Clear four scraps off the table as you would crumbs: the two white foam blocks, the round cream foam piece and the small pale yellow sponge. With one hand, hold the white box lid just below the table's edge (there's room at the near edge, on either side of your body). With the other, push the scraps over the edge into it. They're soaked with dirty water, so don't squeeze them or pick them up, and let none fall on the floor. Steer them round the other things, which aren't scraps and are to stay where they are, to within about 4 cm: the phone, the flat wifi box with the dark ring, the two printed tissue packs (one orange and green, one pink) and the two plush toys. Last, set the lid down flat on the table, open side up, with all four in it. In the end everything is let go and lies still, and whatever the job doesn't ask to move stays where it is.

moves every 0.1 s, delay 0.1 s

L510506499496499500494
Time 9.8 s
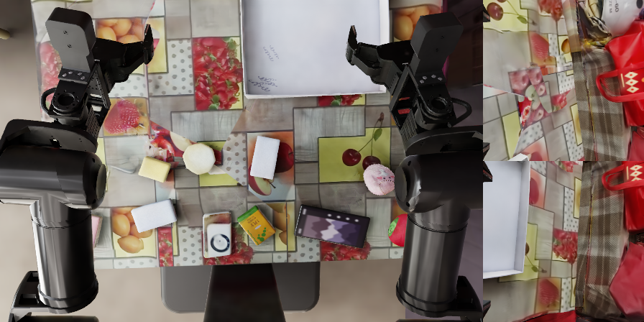C596 R562672293490560580599499513108e573636166 L452672294514559580599500483107e439637169

L520511499491498500494
L530512500489497500487
L531512501488497501490e513502529
L534514500487498500486e513501531
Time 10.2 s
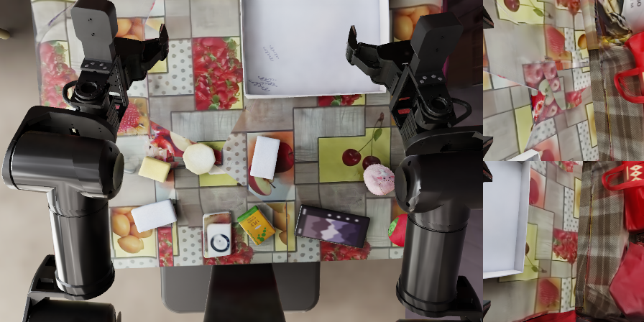C596 R562672293490560580599499513108e573636166 L459677292510570571599499487097e444638174

L530514502487498501491
L534514501487497500486
L534513501487497500490
L529515501487497501486
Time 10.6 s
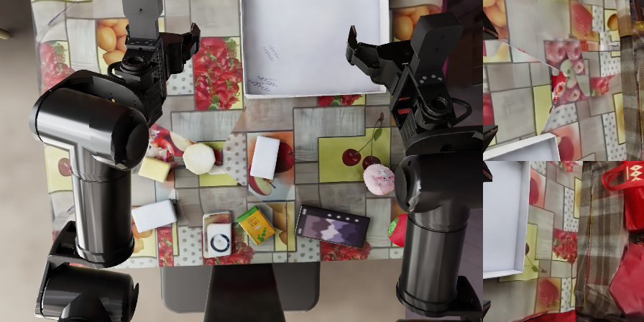C596 R562672293490560580599499513108e573636166 L474684291506584554600497493079e450637188

L529515501487497501491
L529516500487497501486
L529516501487497501490
L529516500486497501486
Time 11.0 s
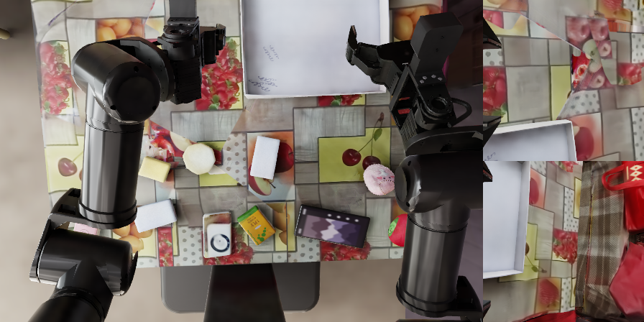C596 R562672293490560580599499513108e573636166 L485690291504592539600497498066e451634200

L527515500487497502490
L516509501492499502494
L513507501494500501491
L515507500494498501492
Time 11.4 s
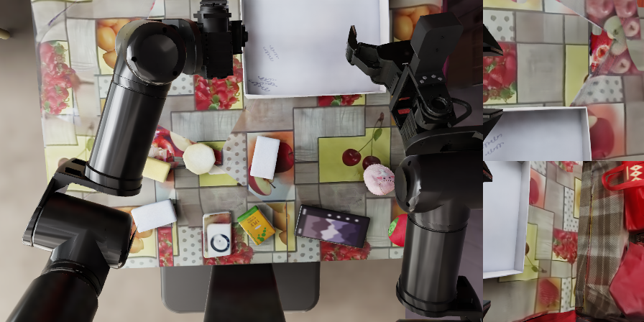C596 R562672293490560580599499513108e573636166 L495696291502597523600497503052e453629214

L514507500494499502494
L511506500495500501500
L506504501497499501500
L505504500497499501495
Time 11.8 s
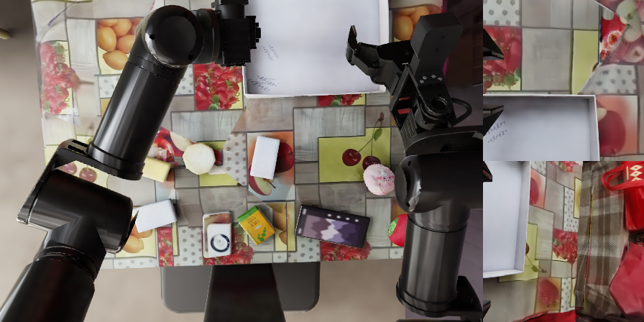C596 R562672293490560580599499513108e573636166 L500698291501599516600498505047e454625220

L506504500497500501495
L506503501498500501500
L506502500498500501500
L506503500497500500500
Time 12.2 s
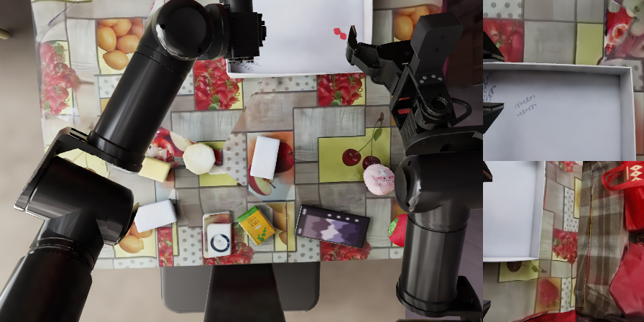C596 R562672293490560580599499513108e573636166 L503699290501599512600499506042e455622224

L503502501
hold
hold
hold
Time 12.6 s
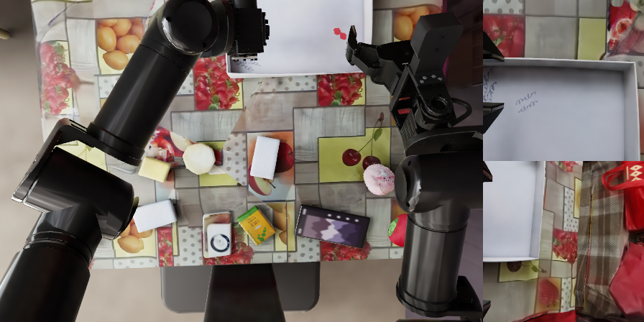C596 R562672293490560580599499513108e573636166 L503700290500599511600499506042e455620226

hold
L494500505501500501500
L489500510503500501500
L490500508
L491500507e489495506
L492500508502500500500e488494508
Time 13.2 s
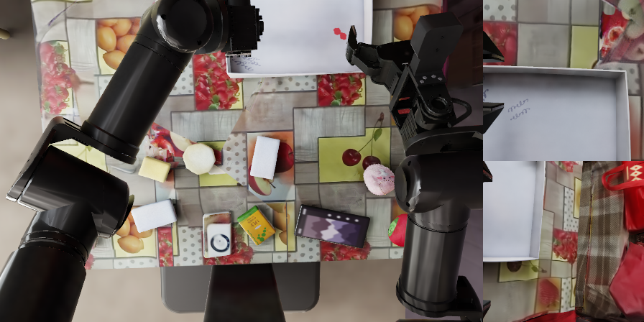C596 R562672293490560580599499513108e573636166 L501700293501599513600498506042e453619227

L486501510503500502500
L492501506
L494499506502501500500
L493500506
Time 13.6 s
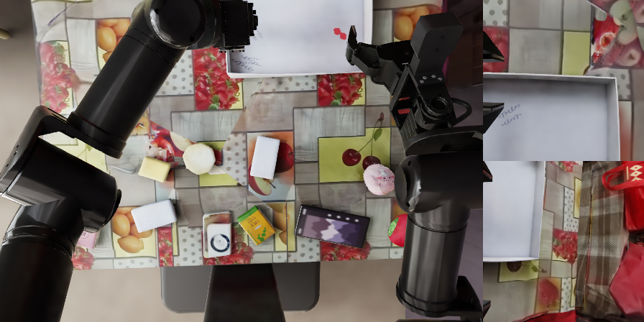C596 R562672293490560580599499513108e573636166 L498700296500599515600499506042e450618229

L493501505
L494500505501500501500e492494506
L495500504e491495505
L495500503
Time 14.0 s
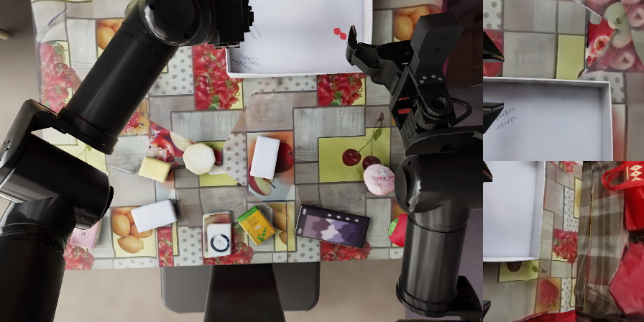C596 R562672293490560580599499513108e573636166 L496700298500599517600499506042e448617230

hold
hold
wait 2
L499509501
L499518503
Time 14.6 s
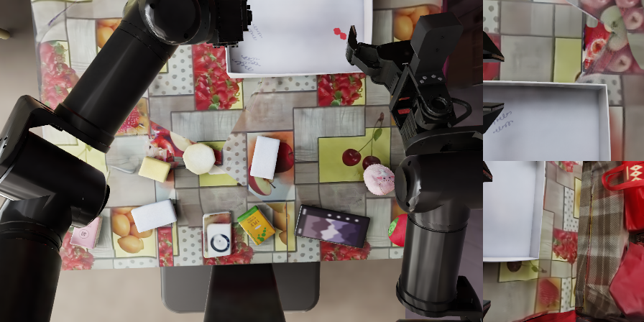C596 R562672293490560580599499513108e573636166 L495701299500598517600499506042e449615231

L500522503
L501522504
L500519503
L499516502
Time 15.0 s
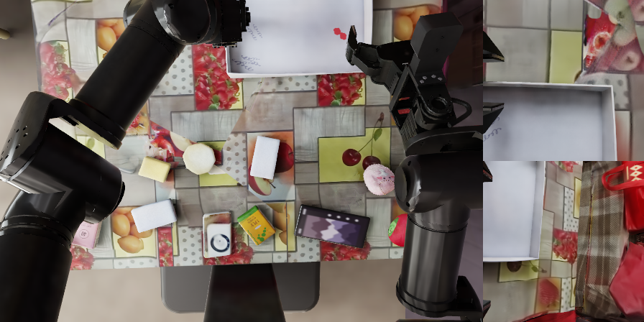C596 R562672293490560580599499513108e573636166 L495710300500598517600499506042e455613233

L499508502500500500460
L498502502501501502460
L501499501501500500470
L502499500500500500490
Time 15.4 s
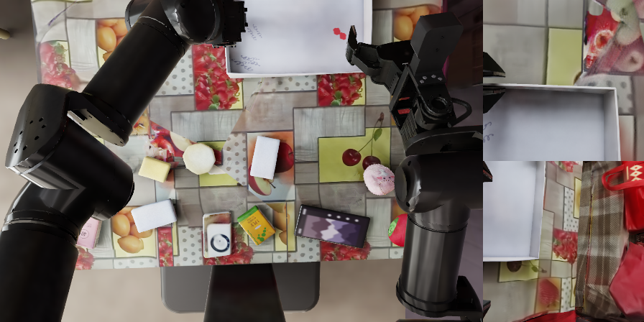C596 R562672293490560580599499513108e573636166 L495713300500598518600499506006e458611235

hold
hold
hold
L501494499
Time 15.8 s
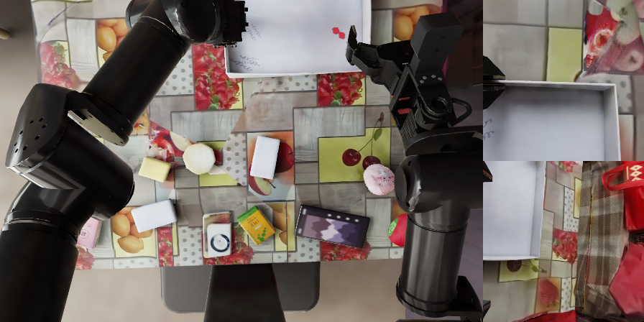C596 R562672293490560580599499513108e573636166 L495712300500598518600499506003e457611235

L501488499
L501482500
L501478500
L502486500
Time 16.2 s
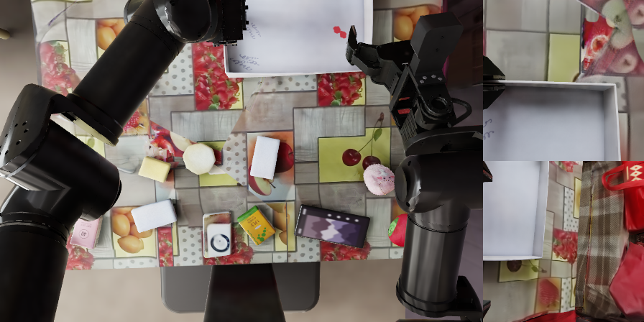C596 R562672293490560580599499513108e573636166 L495705300498598518600501506003e453612234

L502496500
hold
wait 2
L493496492
L485490485
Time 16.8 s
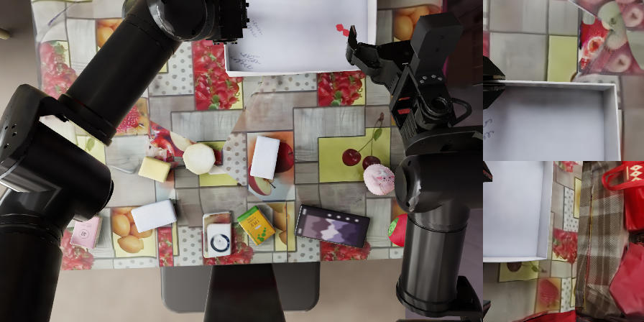C596 R562672293490560580599499513108e573636166 L495704300499598518600500506003e449614233

L478490480
Re518497501 L478491477
Re522496502 L477495475
L476498475
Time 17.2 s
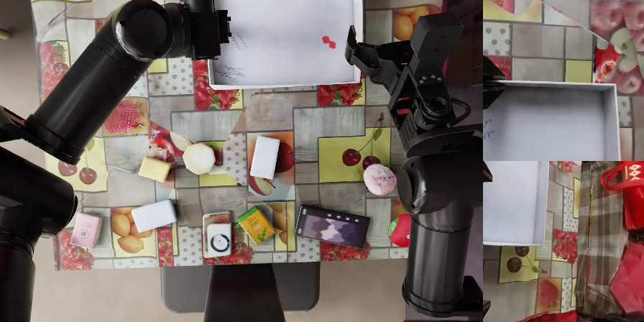C596 R562672293490560580599500513108e576635166 L486700292499598518600500506003e435619225

R493501496499499501500 L476499474
R487503492498499501500 L475500474
R485505489497499501500e514496498 L475501475
R484507486496499501492e516496498 L475501475
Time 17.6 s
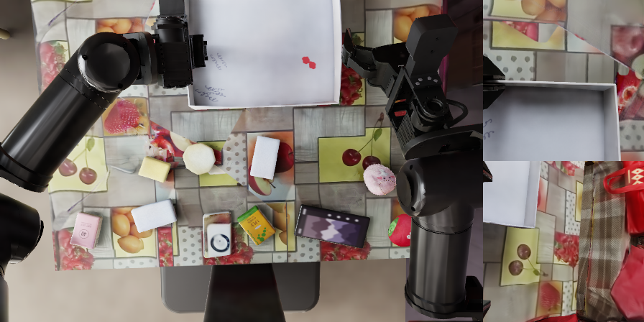C596 R559673292489561579599500514108e577635166 L476699282499598518600500506003e422622216

R485507484495498501492 L475500474
R482507484495499501494 L475500475500501500498
R482507485496499501494 L475501475
R480507484496498502500e511497497 L474500474
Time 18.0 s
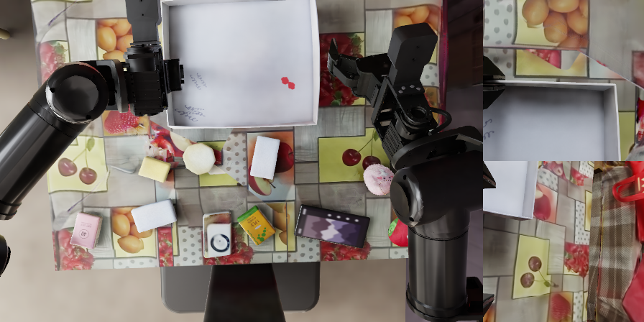C596 R553675287487565575599502515100e578635165 L465699272499598518600500505003e411621207

R483508484495499501500e513497499 L475500474
R484508484495498500494 L475500475
R482507484496498501495 L475501474
R482507483496499501500 L474501475
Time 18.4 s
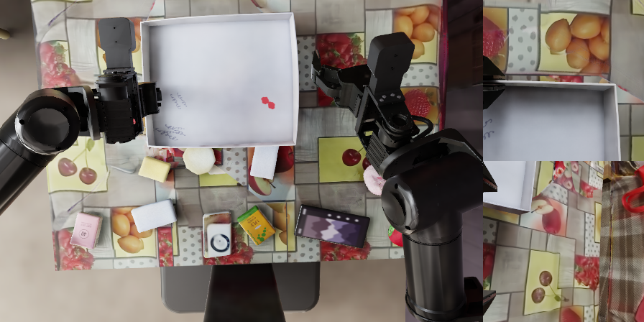C596 R546677282484568572598505517094e579634164 L455699262500598518600499505003e401617198

R481508482495498502495 L475501474
R481508482495498502500e510498500 L474500474
R483508483495498501500e511498501 L475500474
R484508483495498500494 L474500475
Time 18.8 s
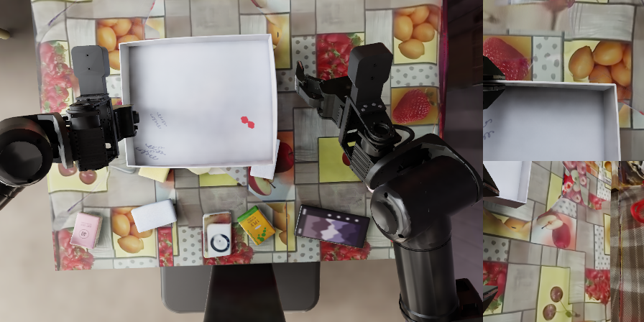C596 R539679276481571568598508519088e577634163 L444699252500598518600499505003e391610190

R483507483495498501495 L474500474
R481506483495498501500 L474501474
R482508482495499501495e507499502 L475501473
R481508482495498501495e510498502 L474501473
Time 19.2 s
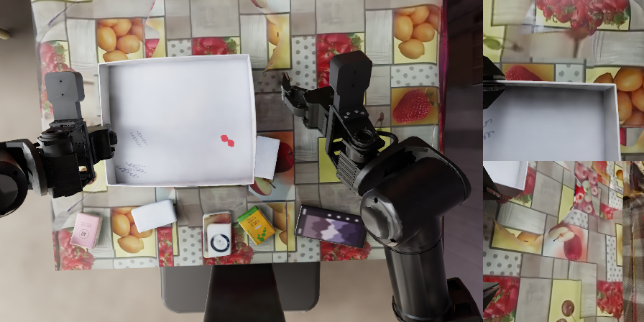C596 R530681270478575563597512520082e576635162 L433699241500598518600499505003e383599183

R485509483495498500500 L474500474
R484507483495498501494 L474500473499501500498
R482508481494498501495 L474500472
R484509480494498501500e507499502 L474501473
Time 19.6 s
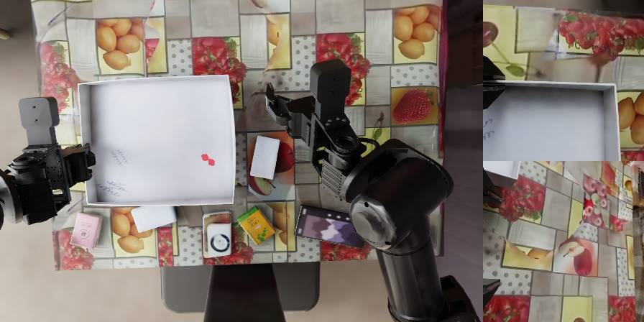C596 R524683265476578558597514522075e575635163 L422699232500598519600499505003e377586181

R483508481495498501500e510499503 L476502471
R486509483495498500500 L476501470
R484508482495498500494 L478501467
R484508482495498500494 L480501466
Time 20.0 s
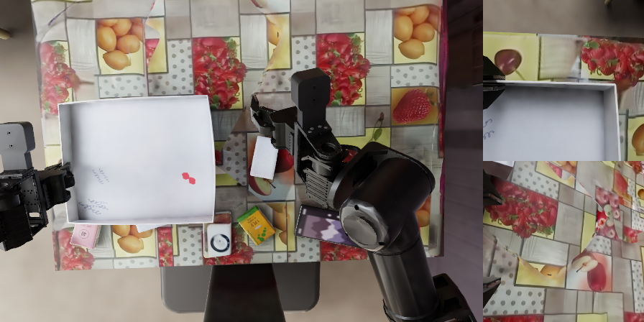C596 R517685260473580553596517523073e574635163 L413699221500598519600499505003e374575181

R484508481494498501493e506500503 L483501464500501500498
R484509480494498501500e509499504 L484501463
R486509482495498500495 L488502460
R486509481495498500500 L490501460499500501498
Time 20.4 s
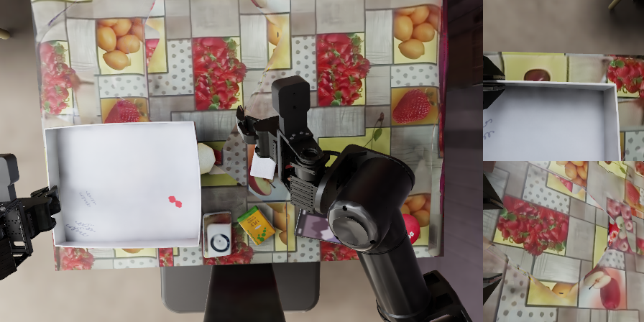C596 R510687255471582549595520524066e573635164 L407699210500598520600499504003e373568183

R485508480494498500494 L494501460500500500498
R485509479494498500500e507500505 L496501459500500500498
R484509478494498501493e511500506 L497501458500500500498
R487510480494498500495 L497500458501500500498
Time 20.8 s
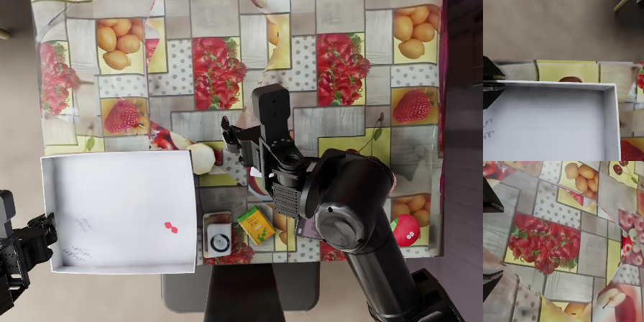C596 R502689250468584543594523524059e570636164 L405699196500597522600499504003e373567182

R487509481495498500500 L499501459
R486508480495498500495 L499501459500500501498
R486509479494498500495e507500508 L499501460
R487509479494498500500e510500510 L499501459500499500498
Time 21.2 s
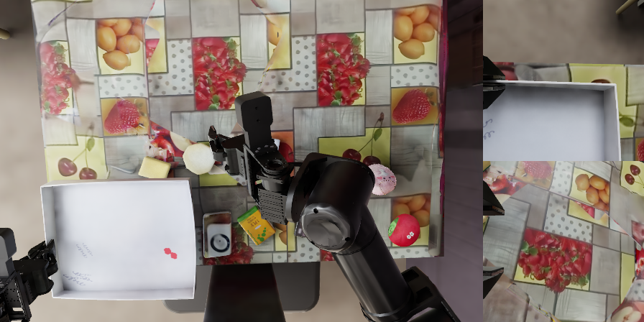C596 R495691245465586538593527525053e569636165 L405699182500597525600499503003e373570178

R490510481494498499500 L499501460501499500498
R489510480494498499500 L499501460
R488510479494498500494e504500507 L499501459500500500498
R489510479494498499494e507500510 L499500461501500500498
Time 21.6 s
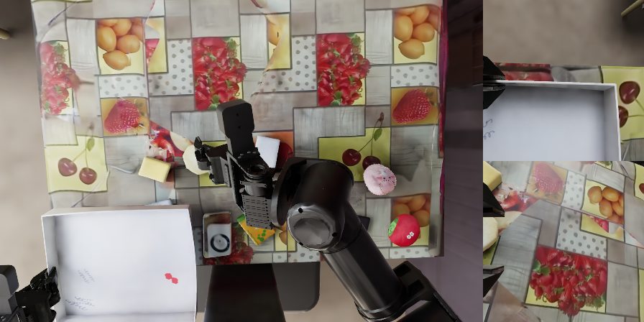C596 R488693239463587533592530525050e568637167 L405699167500596527600499504003e374574172

R491511480494498498493 L499500459
R489510480494498499495 L499500460501500500498
R488509479494498500494 L499500460
R489510479494498500500e506500510 L499500459501500501498
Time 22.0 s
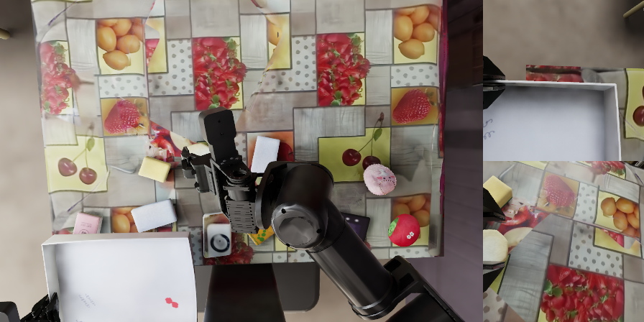C596 R481695234461588527591532526042e566637169 L405699153500595530600499504003e376579164

R490510479494499500495e508500513 L499500461e509507471
R493512480494498498500 L500500460501501500498e510506470
R492512479493498498495 L498502462
R491511479493498499500 L499505462501500500498
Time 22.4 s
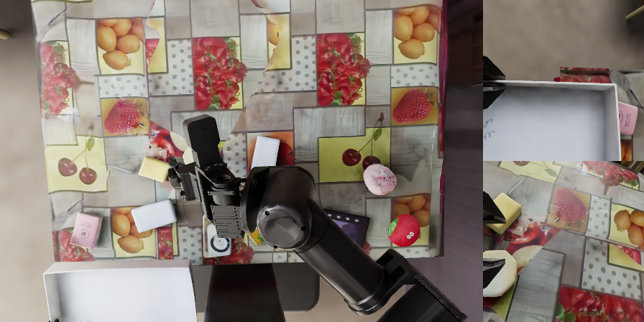C596 R474697229459588522590536526037e565637172 L405700138500595532600499504003e380583153

R491511479494498499494e504500511 L500514469502500500498
R491511479494498499500e506500514 L500522472
R494512479494498498495 L500529485502500501498
R495513479493499498500 L499534497503500501498
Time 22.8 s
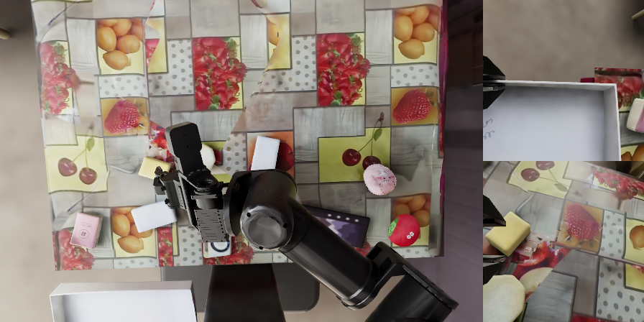C596 R466699223456588516588539527031e562637175 L405707126500594534600499504003e388590142

R493512479493499498495 L500536504503500500498
R493513479493498498500e501500512 L500535505503501500498
R492512479494498499494e502500515 L500535505503501501498
R497514482495498497500 L499533504
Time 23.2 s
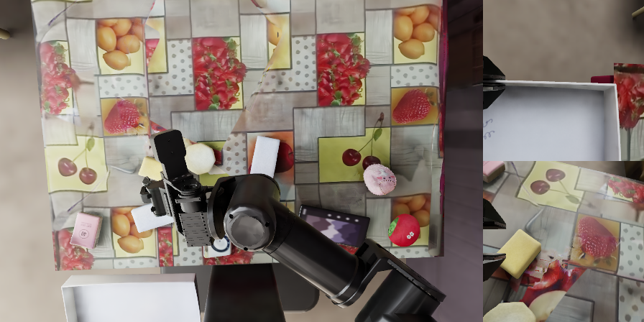C596 R458701217454588509587543526024e558637178 L406722126500593538600499503003e399600135

R502513484495499497500 L499521504
R503510487495500498500 L499517504502500501498e521514493
R504511487495500497500e506500512 L500518502e526516492
R503511487495500497500e507499515 L500517502
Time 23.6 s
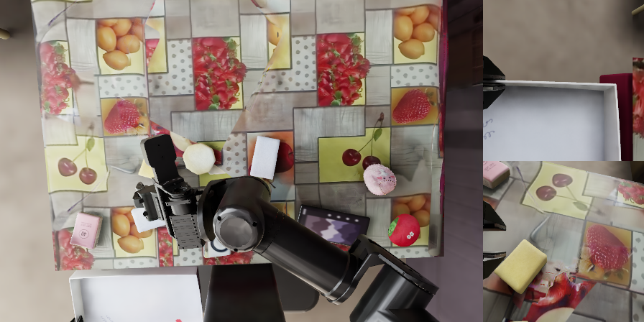C596 R453702213452588506586545525022e557637180 L406731126500592539600499503003e409608132

R508513489496499496500 L497514503
R511513490496500496500 L498510503501500500498
R510510490496500497500 L500508502
R509509490496500497500e508499509 L499507502
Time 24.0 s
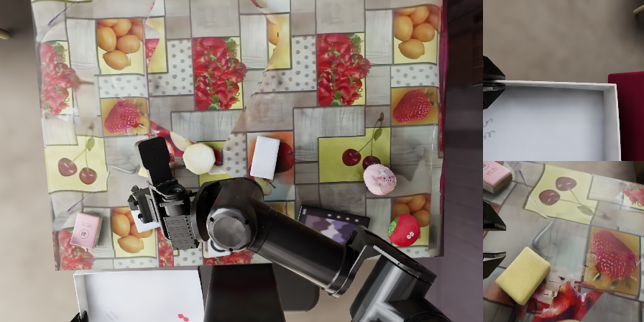C596 R452704212453588504585545526022e556637183 L406735127500592539600499504003e416612131

R509510491496500497500e508499512 L500508502
R512512492497500496500 L500508502501500501498e526515502
R513512492497500496500 L500508502e535520504
R513511491496500496500 L499505503
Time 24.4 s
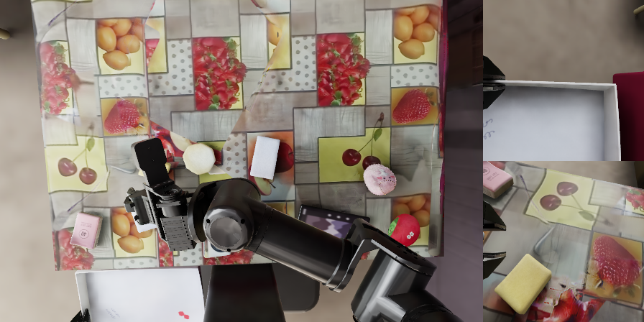C596 R450704211451587503585546526022e556637186 L405738127499592540600499504003e423617131

R513510493496501496500 L502503503e516509504
R513510493497501496500e508500507 Le511506502
R514510494497501496500e508500507 L505501501e510504501
R516511494497500495500 L505501501e509504501
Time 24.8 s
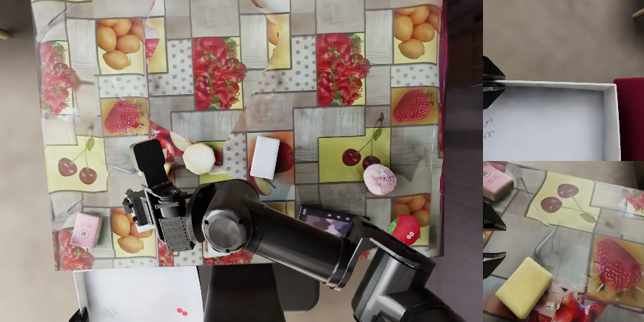C596 R449704211451587503584547527022e557636187 L405739127498592540600500504003e427620133

R516511494496501495500 Le509504501
R510507496498501497500 Le509504500
R506504497 Le509503500
R503502497 Le509503500
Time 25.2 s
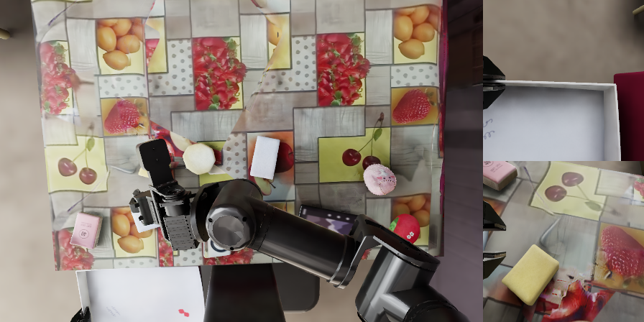C596 R453706210455589502586544525022e558636188 L406739127499591540600500504003e427620133

R501501498 Le509503500
Le509503500
Le508503500
Le508503500
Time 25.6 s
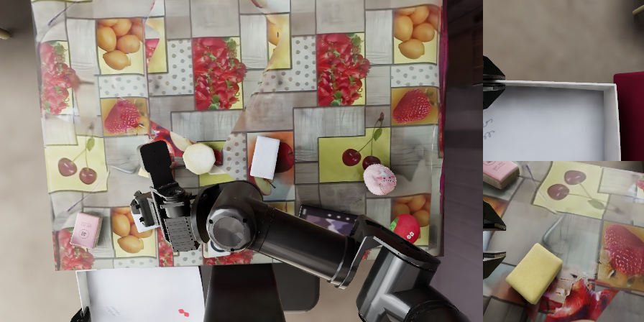C596 R453706209455589501587544525022e558636187 L406739127499591540600500504003e427620133

Le508503500
Le508503500
R500503501 Le509503500
R500506501 Le511504500
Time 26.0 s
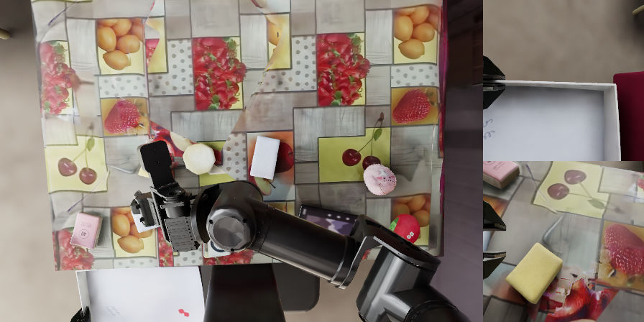C596 R453707209455589501587543525022e558636188 L406739127499591540600500504003e427620133

R500505500 Le511504500
R498504500 Le511504500
R498505500e500499509 Le511504500
R498504500e501498510 Le511504500
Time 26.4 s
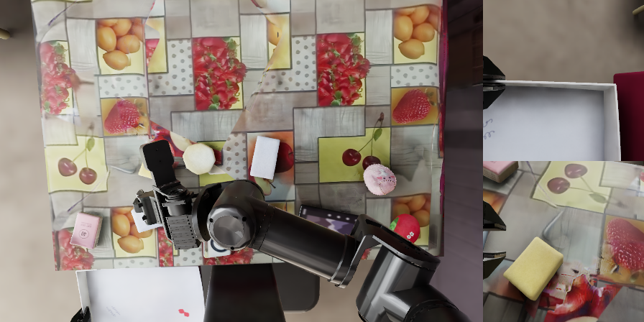C596 R453709209455589501587543524022e558636188 L406739127499591540600500504003e427620133

R500506501 Le511504500
R499507500 Le511504500
R499505500 Le511504500
R497504500 Le511504500
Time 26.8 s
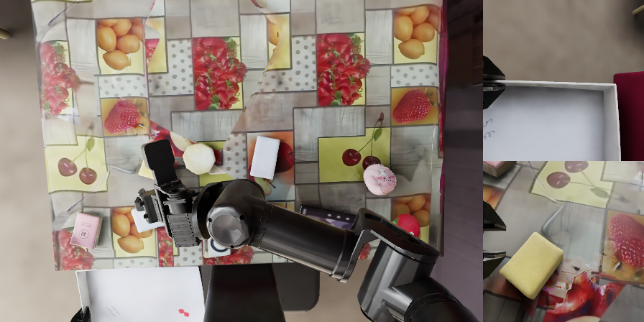C596 R454712209455590501587543524022e558636190 L406739127499591540600500504003e427620133

R498505500 Le511504500
R498504500e500498507 Le511504500
R498502500e501498509 Le511504500
R499502501 Le511504500
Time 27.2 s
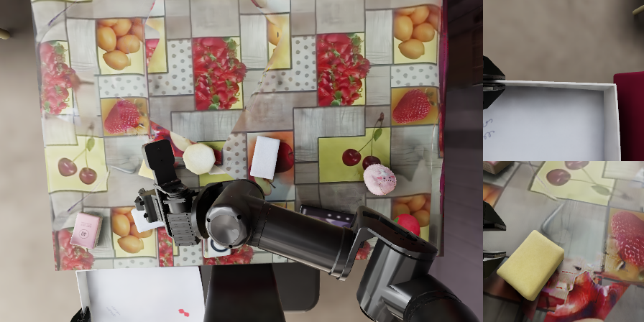C596 R453714209455589501587543524022e557636192 L406739127499591540600500504003e427620133

R500503500 Le511504500
R499502500 Le511504500
R499501500 Le511504500
R498501500 Le511504500
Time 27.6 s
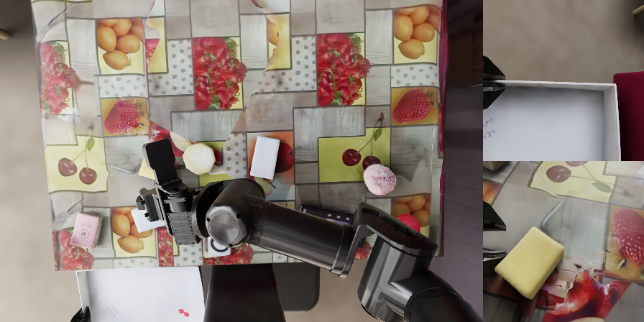C596 R454715209455590501587543524022e557635193 L406739127499591540600500504003e427620133

R498501500 Le511504500
R500500500
R500500500
hold
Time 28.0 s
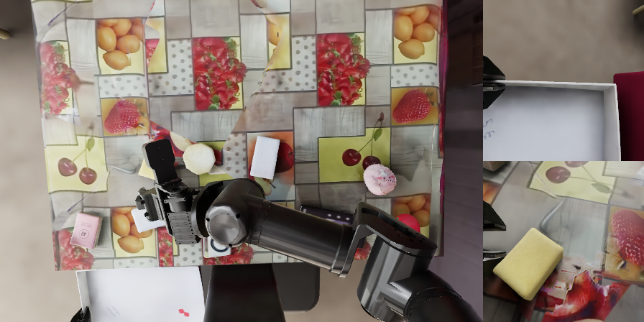C596 R453715209455589501587543524022e557635192 L406739127499591540600500504003e427620133

hold
R500498495 Le509503500
R500495491 Le511504500
R502496481498504499500 Le511504500
R504499474495508498500 Le511504500
R505501468492512497500 Le511504500
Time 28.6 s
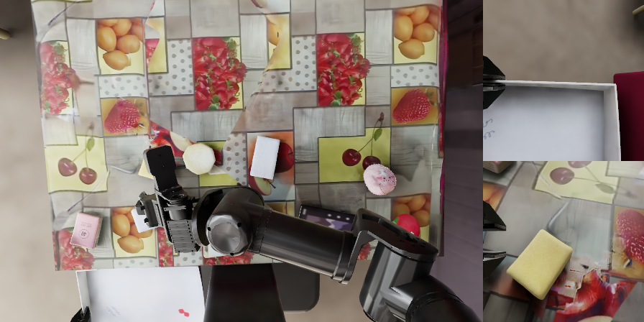C596 R454714205457590502588542521022e558636189 L406739127499591540600500504003e427620133

R505501470491516496500 Le511504500
R503500467491517497500 Le511504500
R501499465491517498500 Le511504500
R495498463492511500500e498499474 Le511504500
